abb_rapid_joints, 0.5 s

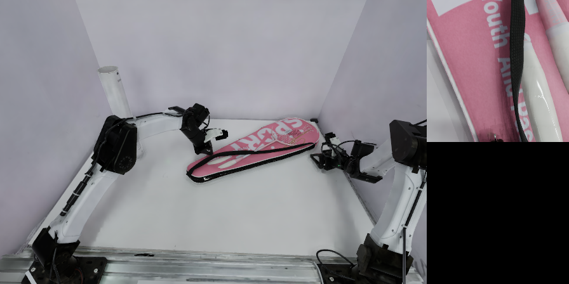R joints -19 122 51 39 -35 -21, 481 -458 24, 84 33 -44, -37 93 0, 66. L joints -36 147 129 -49 18 36, 454 24 45, 14 -47 -87, -97 -25 -3, 0. Camera -177 1 658, 75 1 -66, 3 -100 1
T_ROB_R: MoveAbsJ [-19.0,122.4,50.5,39.1,-35.1,-20.6], vmax, fine, tool0;
T_ROB_R: g_MoveTo 65.6;
T_ROB_L: MoveAbsJ [-36.0,146.5,128.9,-48.5,17.9,36.2], vmax, fine, tool0;
T_ROB_L: g_MoveTo 0.0;

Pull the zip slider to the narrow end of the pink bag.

T_ROB_R: MoveAbsJ [-18.9,122.6,51.2,38.6,-35.0,-20.8], vmax, fine, tool0;
T_ROB_R: g_MoveTo 66.3;
T_ROB_L: MoveAbsJ [-36.0,147.0,129.5,-50.3,18.2,36.2], vmax, fine, tool0;
